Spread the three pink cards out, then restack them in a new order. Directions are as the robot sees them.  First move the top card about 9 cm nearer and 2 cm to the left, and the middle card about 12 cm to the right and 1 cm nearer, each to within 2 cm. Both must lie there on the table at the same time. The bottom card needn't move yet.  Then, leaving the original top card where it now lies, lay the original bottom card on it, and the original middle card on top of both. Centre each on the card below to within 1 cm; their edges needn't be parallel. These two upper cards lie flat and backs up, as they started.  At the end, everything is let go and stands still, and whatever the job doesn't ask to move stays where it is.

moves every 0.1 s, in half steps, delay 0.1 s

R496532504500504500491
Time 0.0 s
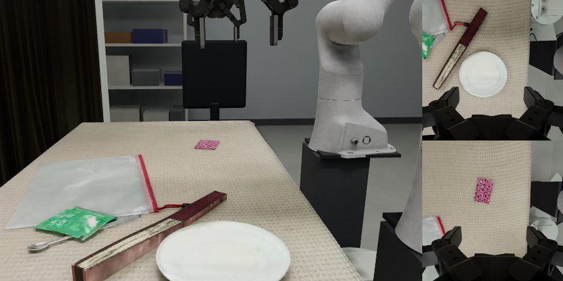C515 R504506506504600500600496503085e619417510 L509504381504600500600496502085e625418384

R491564509500506502491
R487612515500512502493
R487650521500518502500
R486672527500520500500
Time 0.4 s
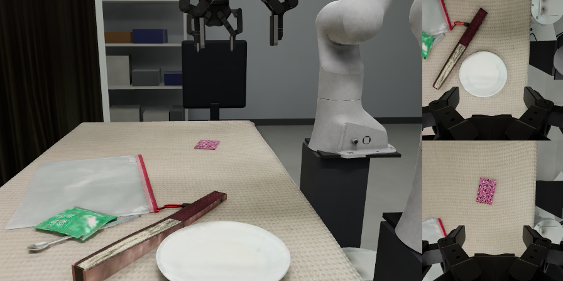C515 R502516507502600499600498500076e614415509 L509504381504600500600496502085e625418384

R486680529502522500500
R484680529502522500500
R484678529502522500500
R484662527502520500500
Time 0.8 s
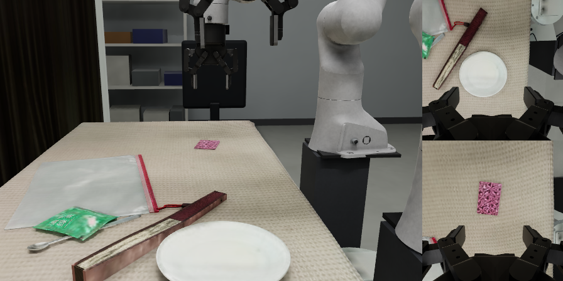C515 R500541510500600499600500490076e596411509 L509504381504600500600496502085e625418384

R484648527500518498500
R486618523500516498500
R489592519500514498500
R489556513500510500500
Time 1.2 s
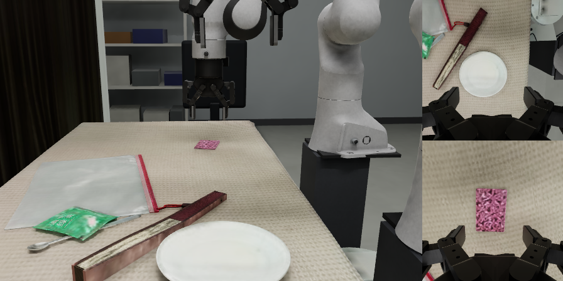C515 R499559513500600500599500484076e576411509 L509504381504600500600496502085e625418384

R487530509500506500500
R489514507
R492506505
R494504506
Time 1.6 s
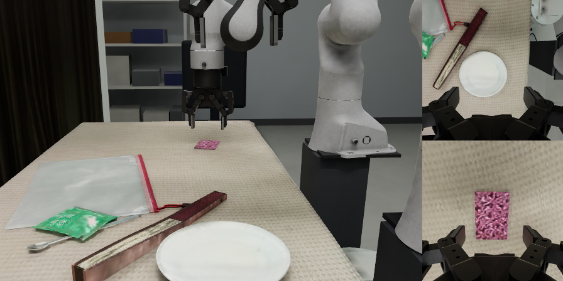C515 R498563513501600500599499483076e569412509 L509504381504600500600496502085e625418384

R496504506
R498504506
R498506506
R498506506
R498506506
R498506506
R498506506
R498504504
R500504504
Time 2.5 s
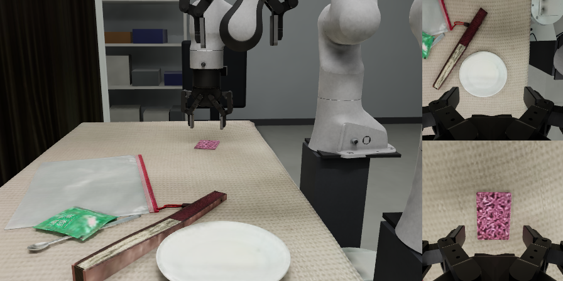C515 R498563514500600500598500482076e569412510 L509504381504600500600496502085e625418384

hold
hold
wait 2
R500520500
R500536502
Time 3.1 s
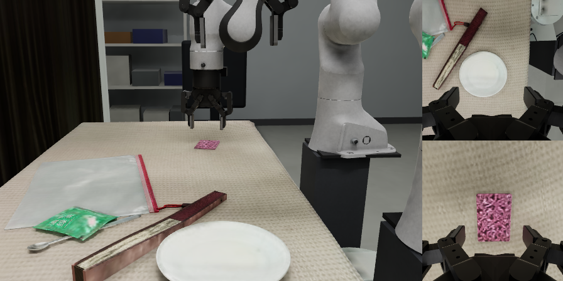C515 R497563514500600500598500481076e567412510 L509504381504600500600496502085e625418384

R502548504
R504550504
R504542504
R500534504
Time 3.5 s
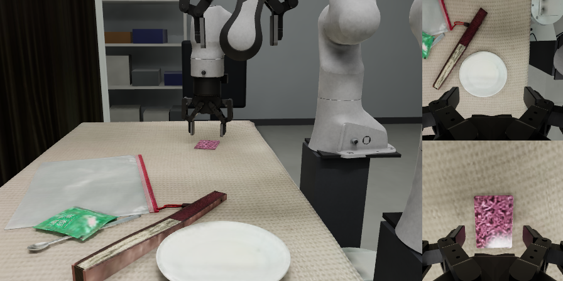C515 R498569514500600500598500480076e561414510 L509504381504600500600496502085e625418384

R498526502
R496522502
R496516502
R496514502
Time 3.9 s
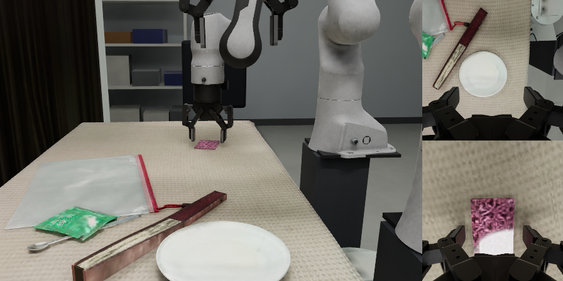C515 R498573515500600500598500479076e556415510 L509504381504600500600496502085e625418384

R498514500
R498514500
R498514500
R498510500
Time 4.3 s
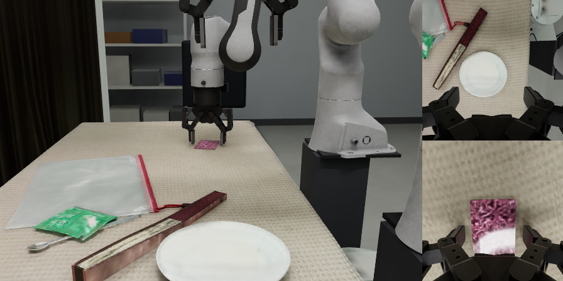C515 R498575515500600500598500479076e554416510 L509504381504600500600496502085e625418384

R498506500
R498504500
R498504500
R498504500
R498504500
R498504500
R498504500
R498504500
R498504500
R498504500
R498504500
R498504500
R498492500
R498480500
R498480500
R500480500
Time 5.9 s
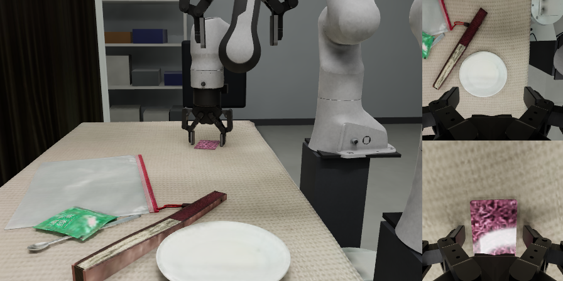C515 R497575515500600500598500479076e553417510 L509504381504600500600496502085e625418384

R504482498
R506484498
R508486499
R508486499
R508486499
R508486499
R508486499
R508488499
